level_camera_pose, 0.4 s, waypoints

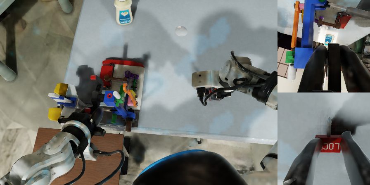R 239 636 233, -1 100 -2, 10 3 99, 33. L -106 513 149, 23 64 73, -97 23 11, 12. Camera 661, 0 94 35, 100 0 0
R560659308499600498510503599033 L473628287523564573403523511012

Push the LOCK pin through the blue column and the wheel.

R560656308500600497510503599000 L474628287523564573403523511000
